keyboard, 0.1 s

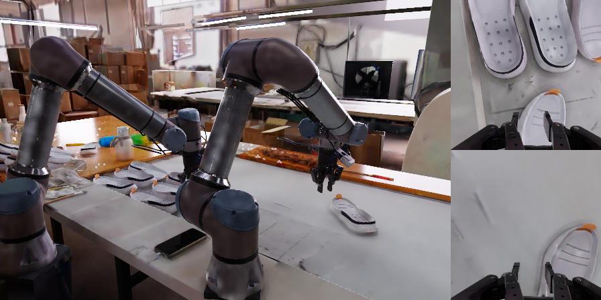R 397 496 1211, 0 100 0, 95 0 31, 40. L -114 494 1185, 6 100 6, 74 -9 66, 39. Camera 572, 0 27 96, 100 0 0

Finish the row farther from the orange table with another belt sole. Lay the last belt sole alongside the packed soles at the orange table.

R> d22 s13 e2 L> d13 s18
